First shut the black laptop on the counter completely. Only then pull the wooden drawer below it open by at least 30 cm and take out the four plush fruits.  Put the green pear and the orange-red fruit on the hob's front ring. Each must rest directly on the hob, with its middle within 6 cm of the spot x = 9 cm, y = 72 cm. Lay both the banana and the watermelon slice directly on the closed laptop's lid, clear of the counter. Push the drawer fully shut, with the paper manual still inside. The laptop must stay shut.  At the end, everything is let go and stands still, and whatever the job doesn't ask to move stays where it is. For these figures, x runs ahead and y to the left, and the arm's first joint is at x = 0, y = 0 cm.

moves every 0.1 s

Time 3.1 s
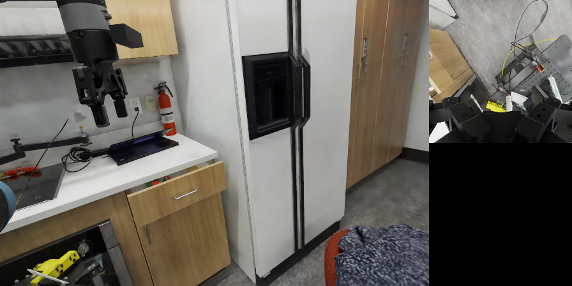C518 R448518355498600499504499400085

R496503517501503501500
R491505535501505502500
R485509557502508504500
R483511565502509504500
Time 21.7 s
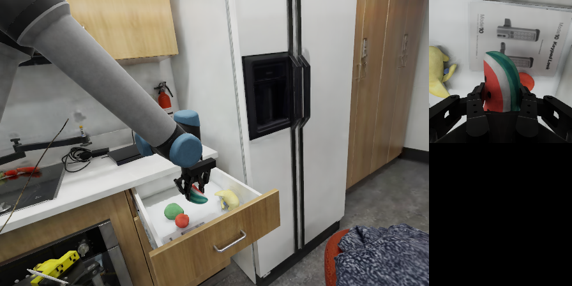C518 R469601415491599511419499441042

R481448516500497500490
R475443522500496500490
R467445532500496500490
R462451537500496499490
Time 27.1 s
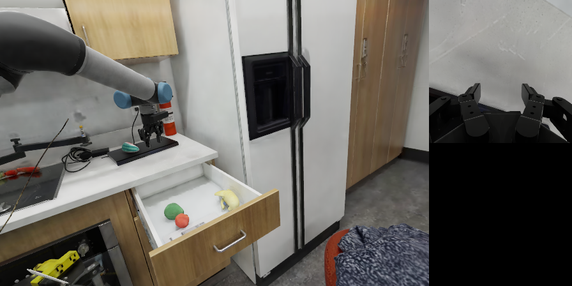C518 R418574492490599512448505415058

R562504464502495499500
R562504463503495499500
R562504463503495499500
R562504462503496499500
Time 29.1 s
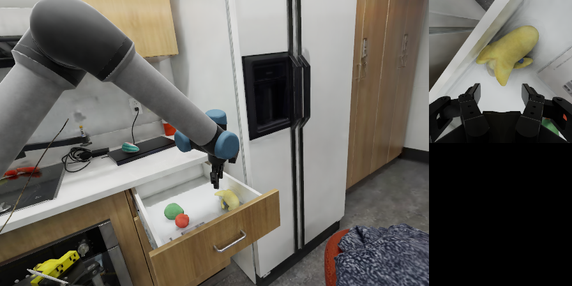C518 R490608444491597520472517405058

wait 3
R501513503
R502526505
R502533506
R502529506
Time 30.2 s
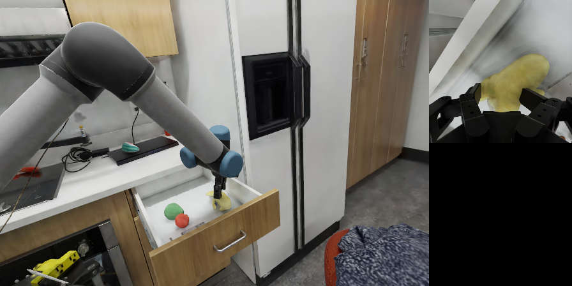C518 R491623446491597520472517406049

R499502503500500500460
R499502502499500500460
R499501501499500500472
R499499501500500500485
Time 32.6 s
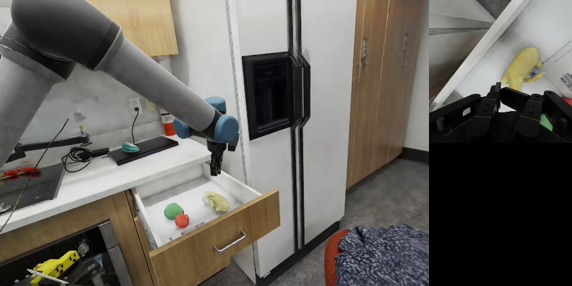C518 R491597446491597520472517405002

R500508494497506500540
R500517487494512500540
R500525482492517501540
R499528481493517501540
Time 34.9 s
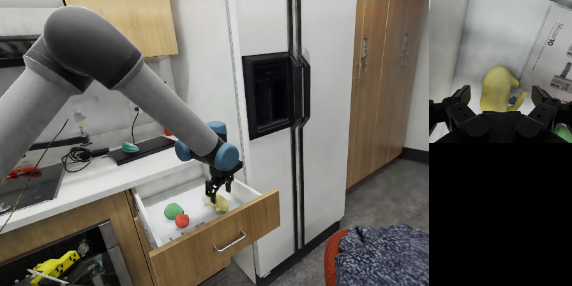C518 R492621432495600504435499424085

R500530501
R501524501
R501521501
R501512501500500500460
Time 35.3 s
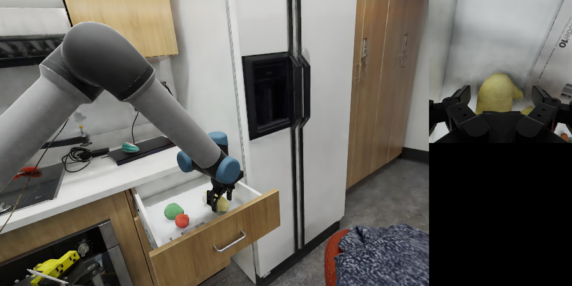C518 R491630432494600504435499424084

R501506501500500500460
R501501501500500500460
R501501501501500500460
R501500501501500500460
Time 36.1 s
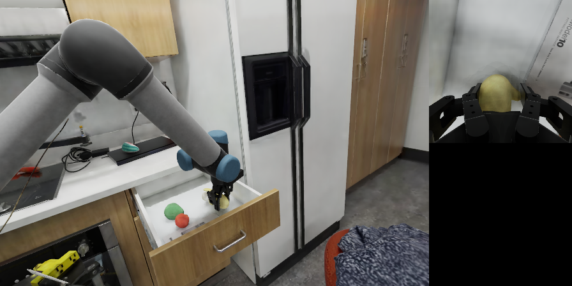C518 R491627432494600504435499424051

R501462501
R501454501
R501449501
R500455501
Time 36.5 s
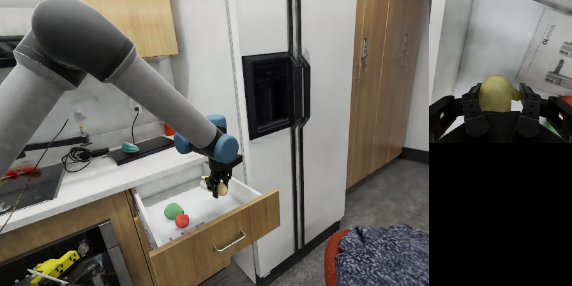C518 R492611432494600504435499424051

R500465501
R500481501
R501489501
R501495501
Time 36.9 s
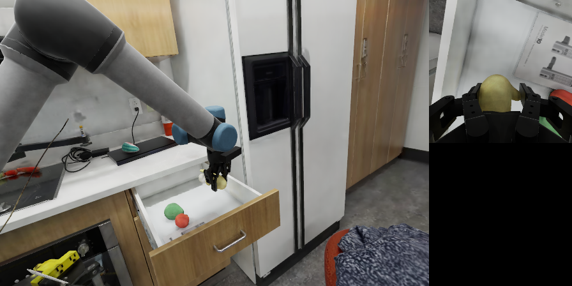C518 R492606432494600504435499424051

R501496501
R501497501
hold
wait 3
R495482504
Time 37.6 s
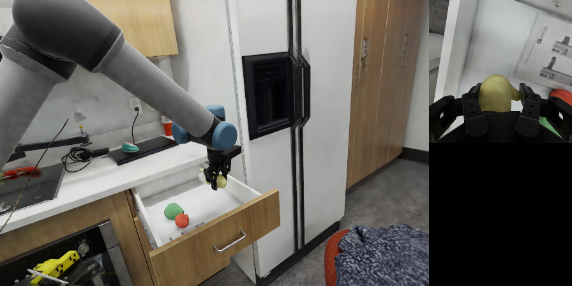C518 R492604432494600504435499424050

R490465508501502500490
R481446516503503500490
R476441522503504500490
R467443532503504500490
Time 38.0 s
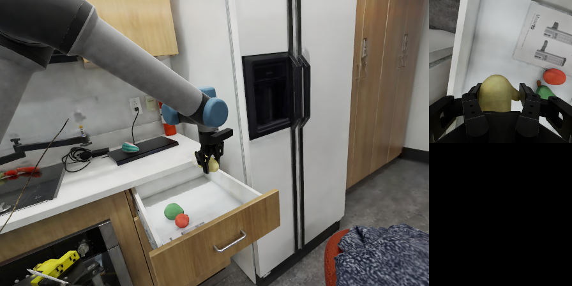C518 R485586438494600507432502427050

R462450539503504500490
R456465547504504500490
R453474551504504500490
R451487554503504501490
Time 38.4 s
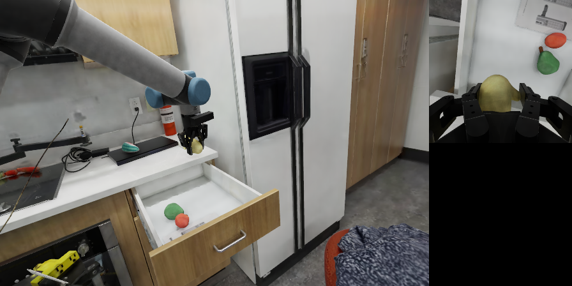C518 R469573455495599512428505430050

R450494555503503501490
R450500555502503501490
R450501555502503500490
R450502556502504501490
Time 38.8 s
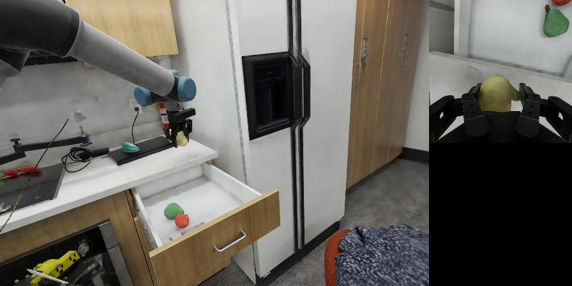C518 R451570475495599516426507434050

R449503556502504501490
R449503556502504501490
R449503556502503500490
R450503555502503500490
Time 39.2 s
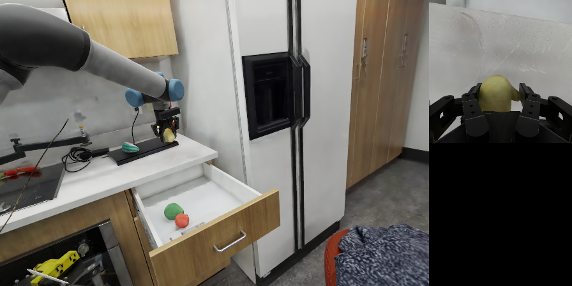C518 R433569496496598520422509437050

R450504555502503501490
R450504554502504501490
R450505555502504501490
R450506554502503500490
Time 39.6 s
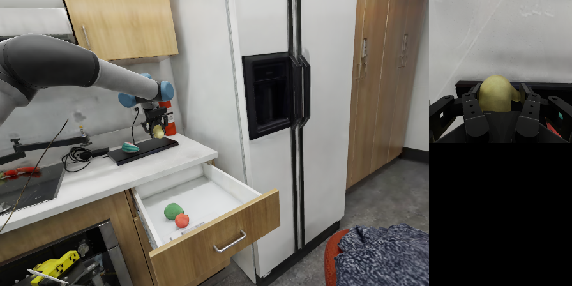C518 R414568516496597524420511442050

R450508554502503500490
R459519544
R468530534501503501490
R483538517
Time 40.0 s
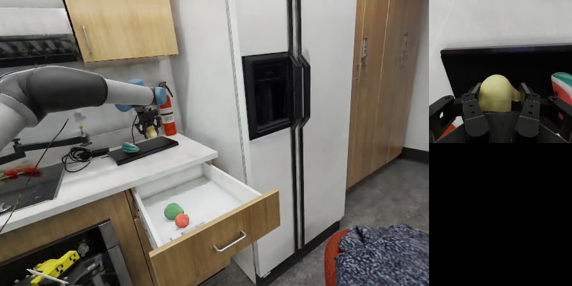C518 R401573531496596527418512444050

R492537506
R498531499
R498527499
R499519499
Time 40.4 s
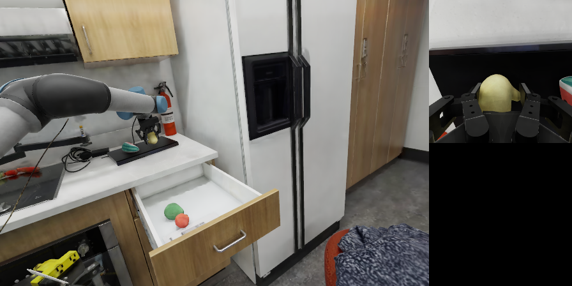C518 R400581532496596527417512445050

R499515498
R499511498498500500525
R499510498499500500525
R499509498499500500525
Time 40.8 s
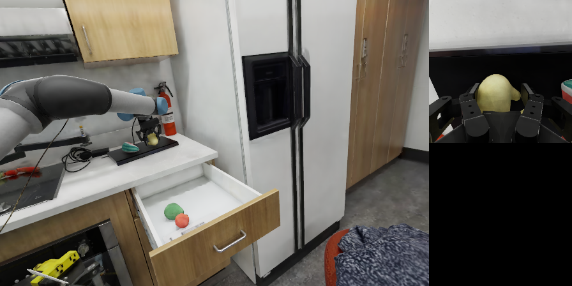C518 R400583532496596527417512445062

R498508498499499500519
R499505499499500500508
R499504500
R500503500
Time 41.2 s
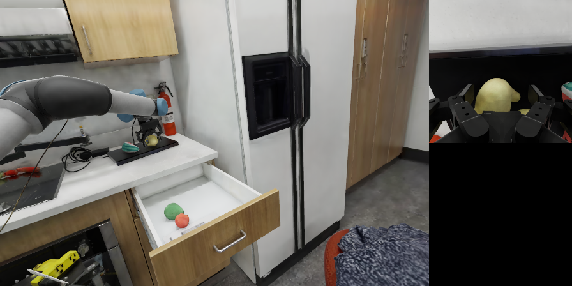C518 R400584532496596526417512445076

R499502500
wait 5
R500485498
R501468496
R505453484
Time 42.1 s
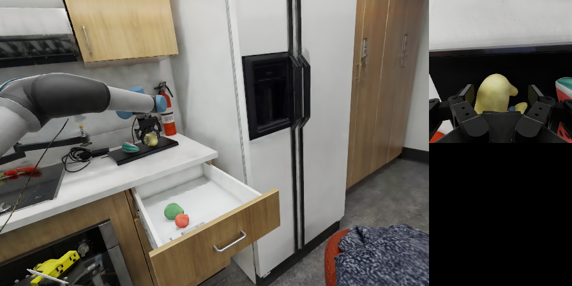C518 R399579531496597526417511445076

R510450475502500501500
R520467456504500503500
R526486444505501504500
R531500435505502504500
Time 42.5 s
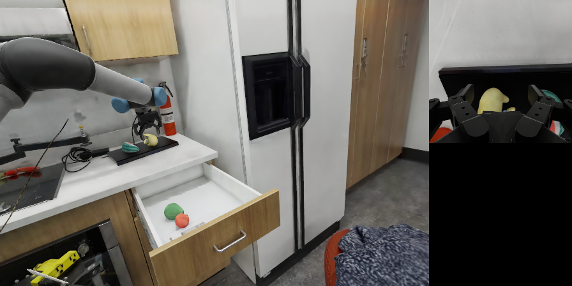C518 R406571514493595529417510445076

R531501436505502504500
R531502436505501504500
R530503435505501505500
R530503435505501504500
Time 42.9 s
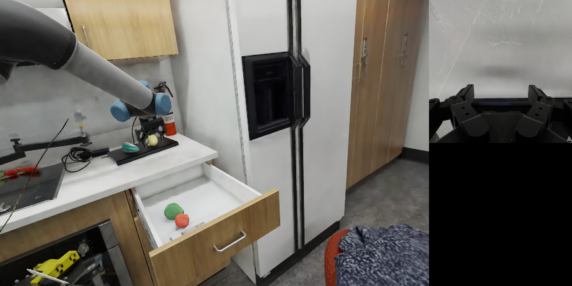C518 R417574490488593534415508447076

R531503436506502504500
R531503435506502504500
R531503435505502504500
R530503435505501504500
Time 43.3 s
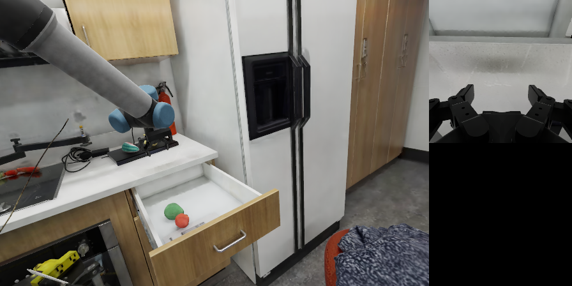C518 R428577467483590540414506450076

R530504436505501504500
R530505436506501504500
R530505436505501504500
R530512437505502504500
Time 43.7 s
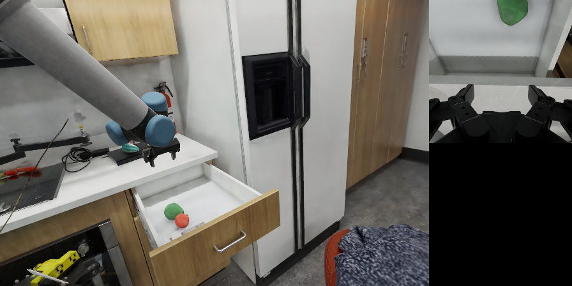C518 R438580443479587545413504451076

R529518439505502505500
R527532446506502505500
R524540451506501505500
R520553461506501504500
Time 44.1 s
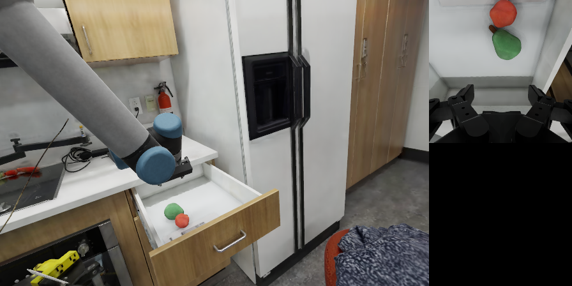C518 R448593424474582551412502453076

R517559467505502504500
R512556478504502504500
R509549483504501504500
R505527492502500502500
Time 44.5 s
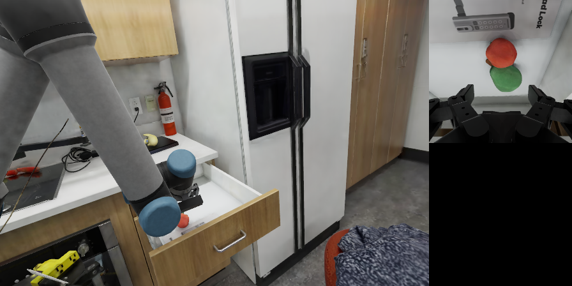C518 R452612416471578555411499454076

R503511496
R502499500
R502498500
R502498500
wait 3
R500513501
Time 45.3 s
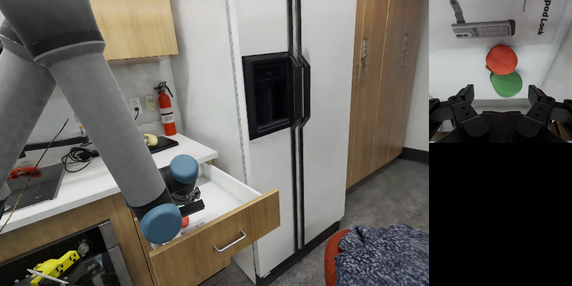C518 R453614416471578556411499454076

R500526501
R499534501
R499530501
R499526501
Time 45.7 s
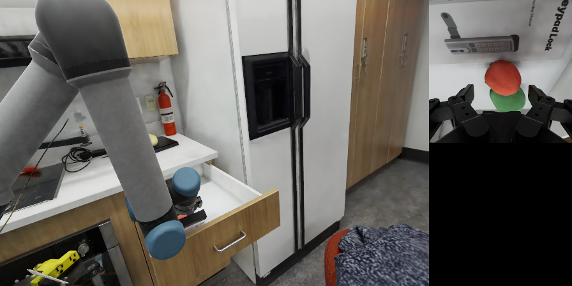C518 R453624416471578556411500454076

R498523501
R498514501500500500460
R498507501500500500460
R498503501500500500460
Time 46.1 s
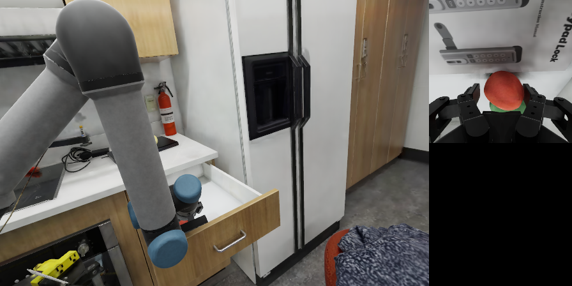C518 R453628416472578556411500454053

R498504500500500501460
R498502500500500501460
R498500500500500501463
R498489500500500500463
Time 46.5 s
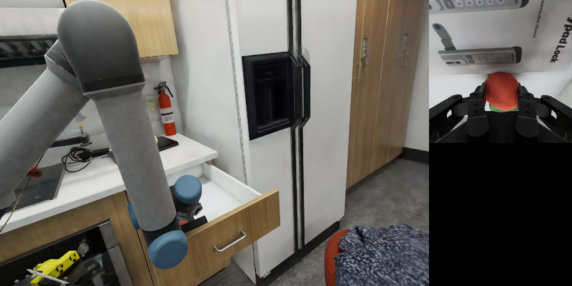C518 R453628416471578556411500455037

R498479500500500500463
R498468500
R499465500
R499457500
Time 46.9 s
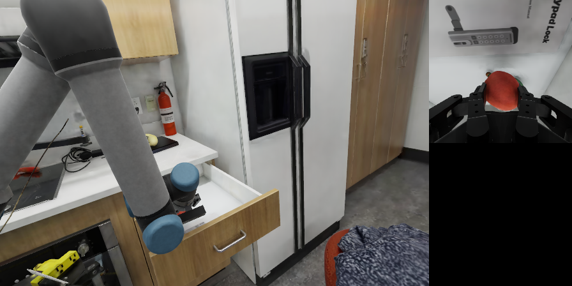C518 R453617416471578556411500455037

R499452500
R498458500
R498469500
R498485500
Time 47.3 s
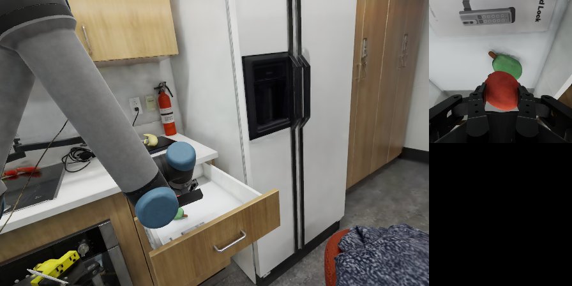C518 R453603416472578556411500455037

R498494500
R498500500
R498500500
R498500500
R498501500
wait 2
R493483501500499500490
R487466502500498500490
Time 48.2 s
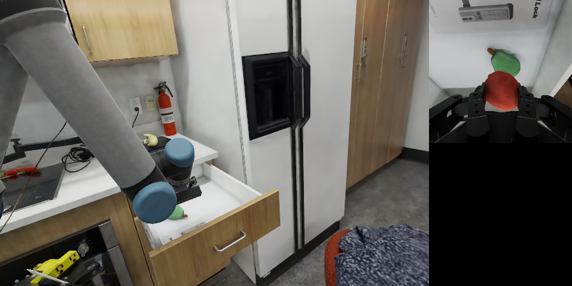C518 R451599416471578556411500454037

R474447504500497500490
R465442506500496500490
R452444508500496500490
R446450509500496500490
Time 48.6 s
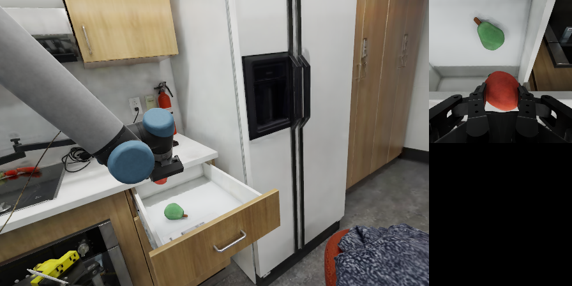C518 R438579418468578555413500450037

R437461508500496500490
R434467508500496500490
R431474502500496500490
R430476497500496500490
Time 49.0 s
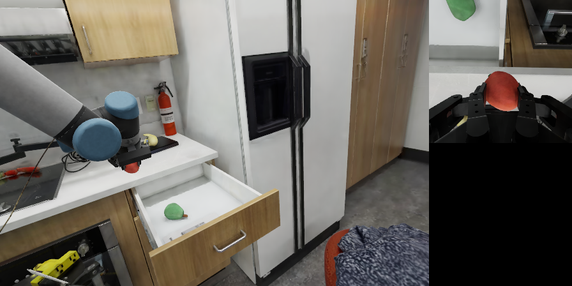C518 R413567420465577553416500446037

R429480489500496500490
R429482486500496500490
R430485481500496500490
R431486478501496500490
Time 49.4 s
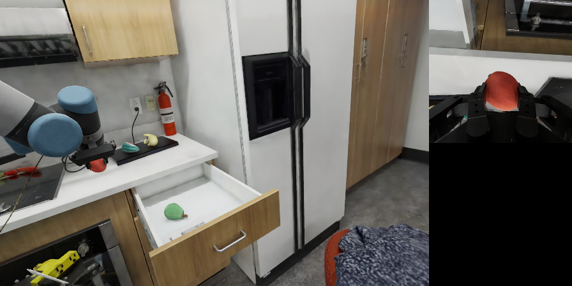C518 R387561414462577551419499441037

R432487475501496500490
R432488473500496500490
R432489472500496500490
R432490472500497500490
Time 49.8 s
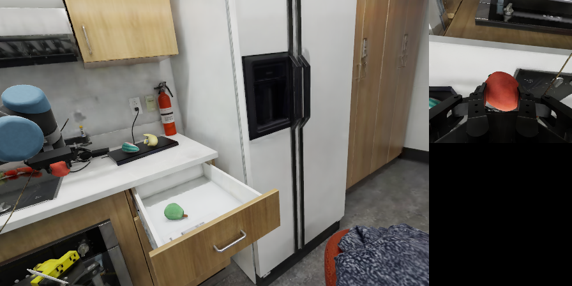C518 R362557404460577549422499437037

R430492475501497500490
R429494478500496500490
R427499486500496500490
R427503492500496500490
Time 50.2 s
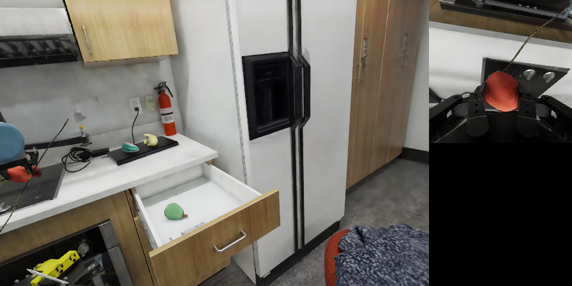C518 R336555396457577548425500434037

R428511505500496500490
R430516513500495500490
R434524526500496500490
R438527532500496500490
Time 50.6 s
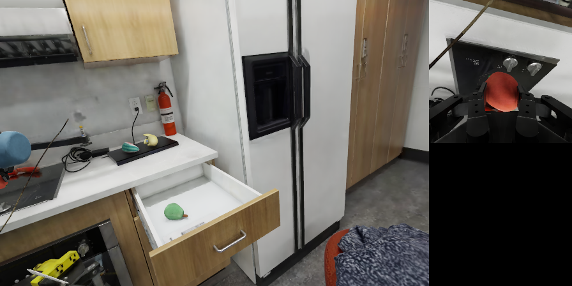C518 R311561402455577545429500430037

R445529537
R450527536500497500490
R458524534
R464522532
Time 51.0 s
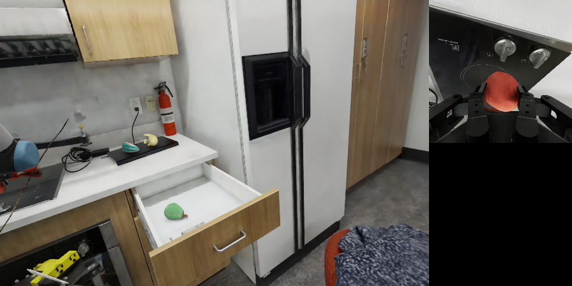C518 R293571414453577544431500427037

R470521532
R472522533
R474522533
R475522531
